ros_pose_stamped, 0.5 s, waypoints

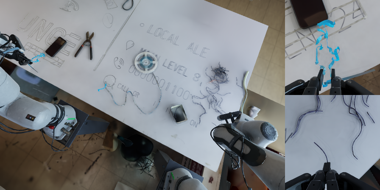R 376 -508 63, 0 -1 -100, 64 -77 1, 3. L 203 834 78, 9 -6 -99, -47 -88 1, 19. Camera 169 -73 943, 21 11 -97, 46 -89 0
right_pose: {position: {x: 0.3763, y: -0.5077, z: 0.0635}, orientation: {x: 0.941, y: 0.338, z: 0.000, w: 0.003}}
right_gripper: {position: 0.0025}
left_pose: {position: {x: 0.2032, y: 0.8337, z: 0.0777}, orientation: {x: 0.969, y: -0.241, z: 0.048, w: 0.017}}
left_gripper: {position: 0.0194}

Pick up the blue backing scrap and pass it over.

right_pose: {position: {x: 0.3698, y: -0.3125, z: 0.0795}, orientation: {x: 0.925, y: 0.379, z: -0.002, w: 0.002}}
right_gripper: {position: 0.0002}
left_pose: {position: {x: 0.2858, y: 0.6481, z: 0.0932}, orientation: {x: 0.968, y: -0.246, z: 0.047, w: 0.016}}
left_gripper: {position: 0.0000}
